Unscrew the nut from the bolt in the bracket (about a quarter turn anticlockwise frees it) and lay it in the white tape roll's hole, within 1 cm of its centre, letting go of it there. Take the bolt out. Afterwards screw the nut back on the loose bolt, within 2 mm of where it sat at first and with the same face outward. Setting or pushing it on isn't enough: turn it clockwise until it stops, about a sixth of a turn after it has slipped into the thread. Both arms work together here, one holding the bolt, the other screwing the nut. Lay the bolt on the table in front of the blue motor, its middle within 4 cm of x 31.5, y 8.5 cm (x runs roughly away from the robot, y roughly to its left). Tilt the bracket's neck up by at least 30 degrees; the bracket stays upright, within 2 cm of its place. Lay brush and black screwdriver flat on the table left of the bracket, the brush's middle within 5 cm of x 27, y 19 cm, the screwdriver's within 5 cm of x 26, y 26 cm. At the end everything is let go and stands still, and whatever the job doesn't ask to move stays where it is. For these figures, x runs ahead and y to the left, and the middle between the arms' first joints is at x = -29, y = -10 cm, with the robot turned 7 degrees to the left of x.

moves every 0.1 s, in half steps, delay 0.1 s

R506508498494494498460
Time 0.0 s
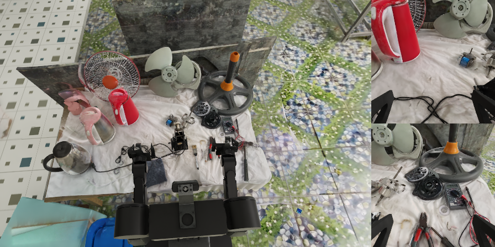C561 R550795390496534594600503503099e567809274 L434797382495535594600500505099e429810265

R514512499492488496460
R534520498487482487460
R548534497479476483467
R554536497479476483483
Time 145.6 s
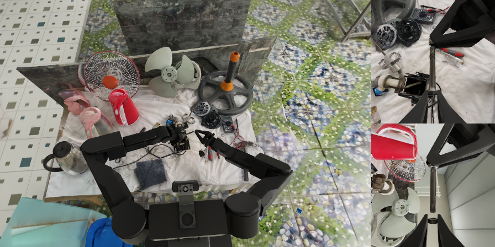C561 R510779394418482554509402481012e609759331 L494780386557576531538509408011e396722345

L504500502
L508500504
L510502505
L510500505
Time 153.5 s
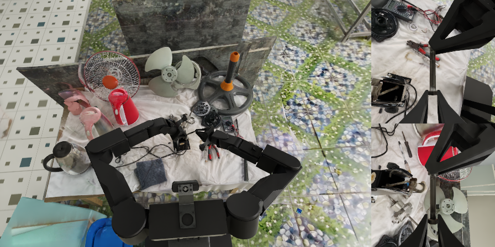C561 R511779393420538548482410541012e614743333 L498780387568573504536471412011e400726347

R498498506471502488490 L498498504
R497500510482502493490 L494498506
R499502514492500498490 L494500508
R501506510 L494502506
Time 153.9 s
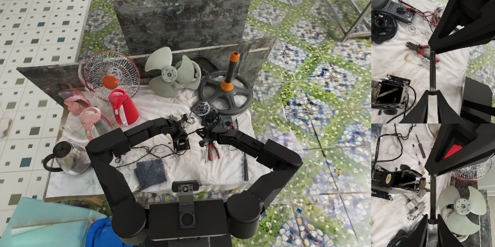C561 R511778393423548542477417551012e614739335 L498780386568573504536471411011e400726347

R503504512 L494504504
R503506512 L494502506
R503506510 L494502504
R503506512 L496502504
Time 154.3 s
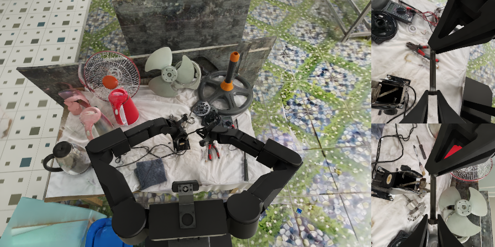C561 R511778393423548541476418552011e614738336 L498780386568573504536471411011e400726347

R503506510 L496502504
R503506512 L498502504
R503506510
R504504508
R504504504
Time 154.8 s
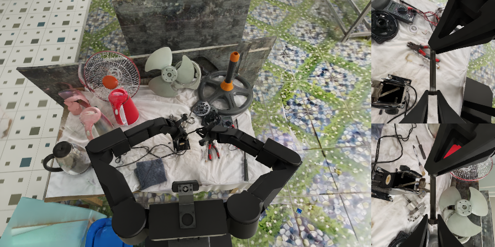C561 R511778394423548541477418553011e613739336 L498780387568573504537471412011e400727347

R506504504
R504504504
R504504504
R504502502
R504502502
R504502502
R504502502
R504502502
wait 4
R502500502502502500519
R502500502500502500519
R500502498500500500516
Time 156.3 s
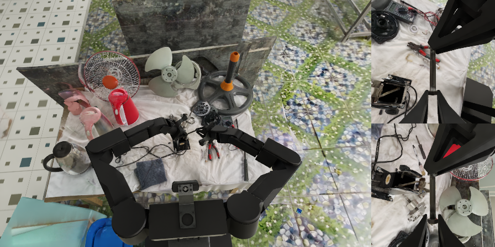C561 R511778394423548541477418553026e613739336 L498780388568573505537471412011e400727347

L502498496
L502498496
R500504498 L502498496
L502498496
L502498496
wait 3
R504496496
R508494492
R523488491
R535480488502498498500
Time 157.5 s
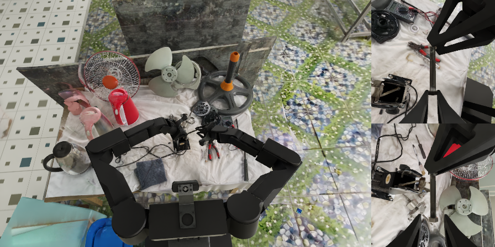C561 R512778394423548541477418553028e614738335 L498780388568573505537471412011e399726347

R540476504506490494537 L484498503500496500491
R537476522511482489537 L470496506500492500491
R519482545513484489524 L441496515498486502491
R509496553511488489506 L425494520498484502491
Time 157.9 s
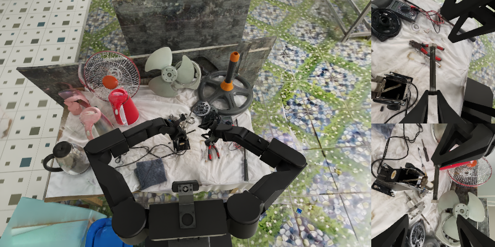C561 R517775394420549535469417546062e616735334 L494780388568574506540471413011e397726346

R494516542507486488500 L420490523498482502491
R483508523504490494500 L451488517500488500491
R481506523504490494500 L455488521502488500491e473506478
R479512525506486492500 L444490529500486500491e471508476
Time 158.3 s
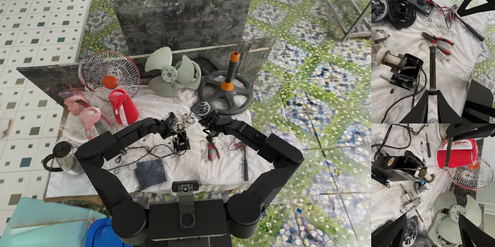C561 R518777400421553531460417539064e612733338 L482780391565575511548470418011e390725340

R470512534509486490500 L426498538498480498491
R475506523504490494500 L440514525496484500491
R479508523504490494500 L446522533496484502491
R477514525509486490500 L446524541496482502491
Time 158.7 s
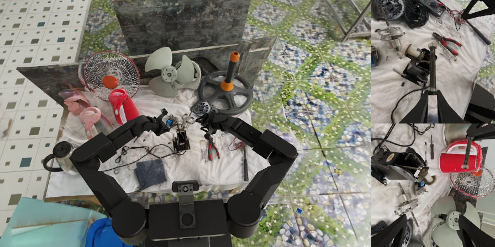C561 R514780405421556526452418530064e607733344 L473779396564575517555470422011e386726337

R466518528509484490500 L433532552496478502491
R473506516504488494500 L448526535496484500490
R479510519504490492500 L456538535496482500490
R477514523509486490500 L461550542496480500490
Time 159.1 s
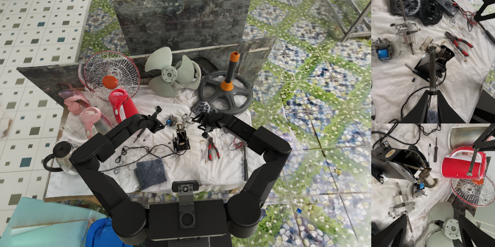C561 R510784408422559521445419522064e601733349 L465783403562575522563469428011e385727336

R464518526509484490500 L459566548496478502490
R471508514504490494500 L474546533496486502490e512532505
R477508517504492492500 L490550525496488502490e518538509
R477514519509486490500 L498560532498484500490
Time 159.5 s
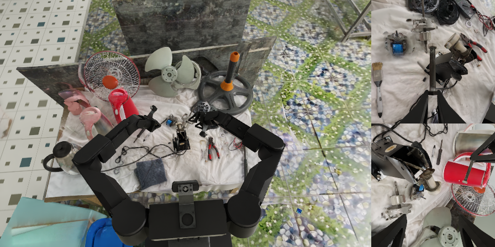C561 R506788411423562517440421514064e594733353 L459792410559576528570469436011e387732337

R465518522509484490500 L494578532496482502490
R471510512504490494500 L495556520496488502490
R477512515506490492500 L493558516496490502490
R477516515509486490500 L497568520496486502490
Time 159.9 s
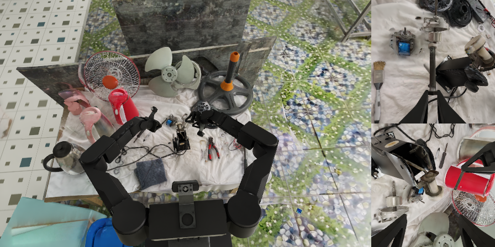C561 R501791413425565512435424504064e588733356 L458801415556576532576468443011e391738339

R465520514509484490500 L503590518494484504490
R469510508506488492500 L504568506496490504490
R481506511504494494500 L500564506496494502490e524542503
R487504511504494494500 L497570512e530548506
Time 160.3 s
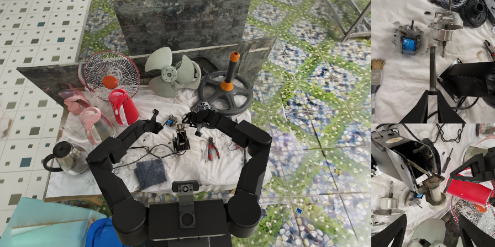C561 R496795414427567509432427496064e582734359 L459813417553577535580469448011e397745341

R483506509504492494500 L505588510496494500490
R482500505504492496500 L502564504496494502490
R488496505 L500560506
R496494506 L498566506
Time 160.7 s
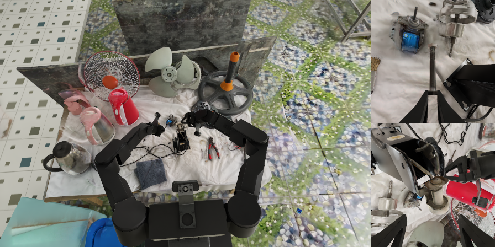C561 R495797415428569507431428493064e580734360 L461824419554576536580467450011e402751343

R496492506 L502580500
R494492504 L500570494
R494492504 L492554500
R494494504 L490544501
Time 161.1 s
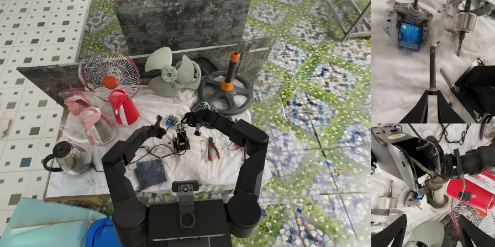C561 R495797415428569507431428492064e580734360 L463834419554577535580467450011e408756344

R496498500 L494544498
L498540494
L498534494
L494530496
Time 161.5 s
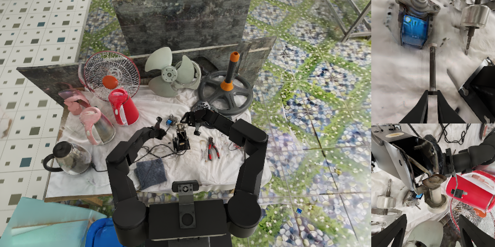C561 R494796415428569507431429492064e579733360 L463839420553577536581467451011e412758345

L494528496
L496526494
L498524494
L498520494
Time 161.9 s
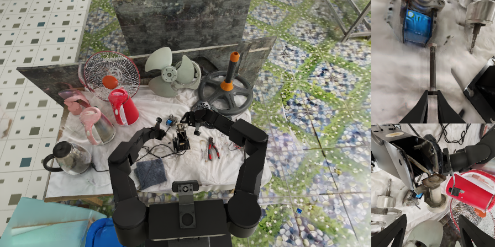C561 R494796415428569507430429492064e579733360 L462841420553577536581467451011e414759345

L498518494
L498516492498500502515
L500514492498500502515
L500514492498500502513
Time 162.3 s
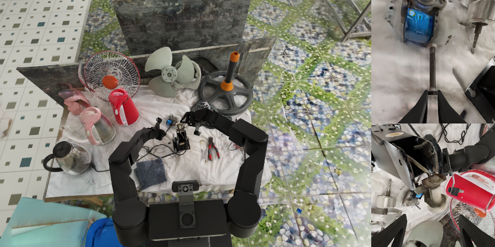C561 R494796415428569507430429492064e579733360 L462842420553577536581467451022e414759345

L500514492
L502512492
L500508498
hold
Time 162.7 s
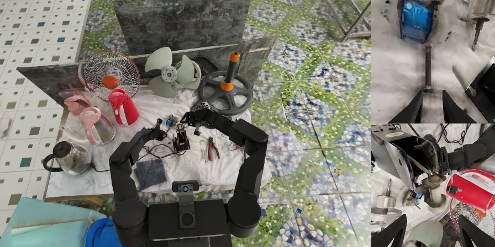C561 R494796415428569507430429492064e579733360 L462843419552578535581467451024e414760345

L498500502
hold
L500496500
L500494500
L498492500
L498492502
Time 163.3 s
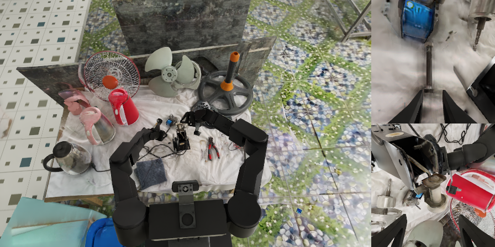C561 R494796415428569507430429492064e579733360 L462843419552578535581468452024e415760345

L502492500
L500492502
L500492502
L498492502
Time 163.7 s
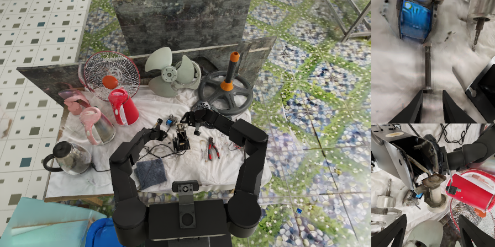C561 R494796415428569507430429492064e579733360 L463843419552578535581468451024e415760345

L498494502
L494494504
L492496504
L494498504
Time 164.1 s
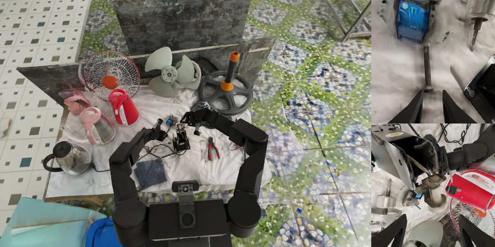C561 R494796415428569507430429492064e579733360 L463843419552578535581467451024e414760345

L498498502
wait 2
R490508501500500500492 L498496500
R482516503502500500492 L498490498
R462530502502498500494 L494482496
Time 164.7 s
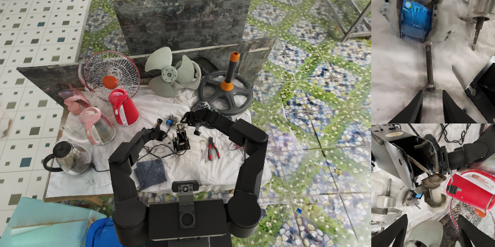C561 R494796416428569509430429491057e577734361 L462843419552578535581468452024e413759345

R448542497 L496474496
R452548491496496500500 L494456498
R467546490 L494438498
R486532497 L490418497504502496500
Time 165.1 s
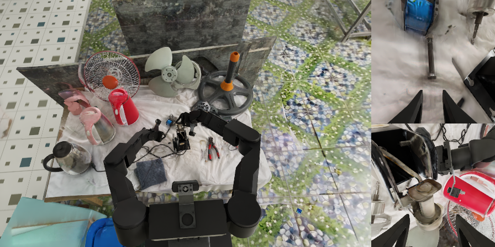C561 R486801417428569508431429488057e572736362 L459840416551579534582468452024e408758343

R492522498 L490414495504504496500
R492518494498500500492 L496428496504504496500
R490518491498500500492 L502444498
R491516487496498500485 L508466498e484496491
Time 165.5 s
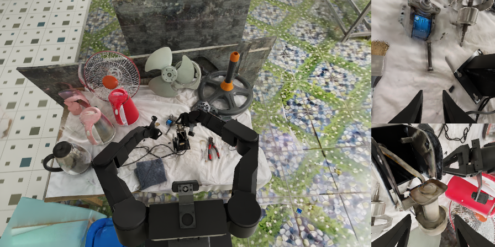C561 R486802418428569509431429489049e570737362 L455827415551579535581468452024e398752340

R489516487496498500485 L508480502e494502494
R491516489498498500485 L508490504
R491514489498498500485 L504502498
R491512489500498500485 L504502496
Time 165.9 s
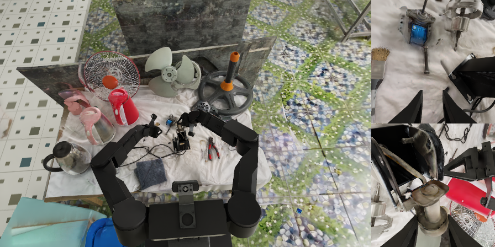C561 R486802418428569508430429489035e570737362 L456823416552577536581468451024e396751339

R491510489502498500492 L504502496
R493502488512500503492 L504502496
R497494486522498503492 L502504498
R505486480526496506490 L502504498
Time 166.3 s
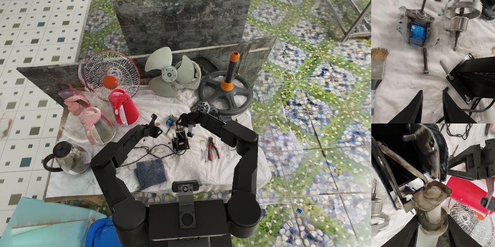C561 R483803417427567515431430482034e571738362 L456823416553577535581468451024e396751339

R519480487528500506490 L500504498
R525480489530502504490
R525480489532500504490
R525482487530498504490
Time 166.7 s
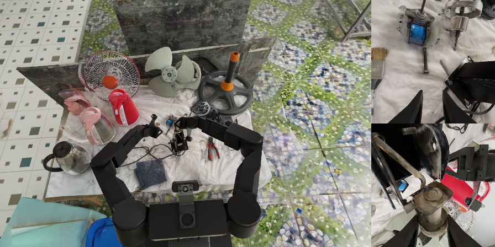C561 R482798415424558529435432466034e576739360 L456824415552577535581468451024e396751339

R529484488530500502490
R529486488530502502490
R531488488530502502490
R535492490530502502490
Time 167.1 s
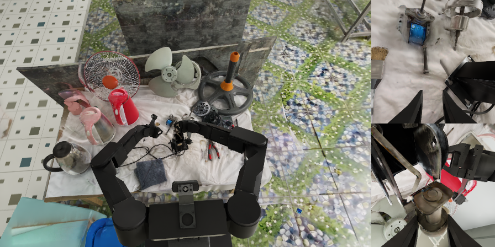C561 R482795412422547541438439451034e581740358 L456824415552578535581468451024e396751339

R535492488528502502490
R537496490524504501490
R535500492520504499490
R532504500512504497529
